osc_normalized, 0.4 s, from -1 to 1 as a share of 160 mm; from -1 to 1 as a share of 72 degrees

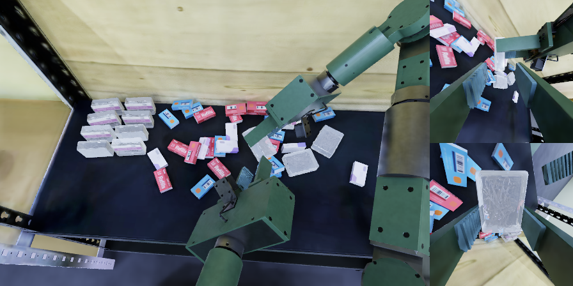R 483 -64 111, -23 60 -77, -58 55 60, 48. L 399 -53 135, 86 -27 -43, 17 -65 74, 39. Camera 233 -5 547, 47 6 -88, 6 -100 -3

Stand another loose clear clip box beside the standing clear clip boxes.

[-0.002, 0.004, 0.000, 0.000, -0.001, 0.002, 0.85, 0.053, 0.001, -0.019, 0.001, -0.001, 0.001, 0.08]
